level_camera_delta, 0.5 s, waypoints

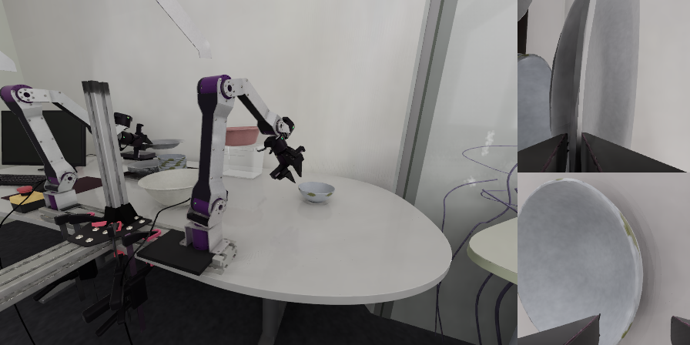R 145 235 775, 48 83 28, -71 56 -43, 34. L -544 147 1061, 23 32 92, 7 -95 31, 5. Camera 348, 0 27 96, 100 0 0

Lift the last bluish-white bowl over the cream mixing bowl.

R503499499500501500501 L435511546498484501495
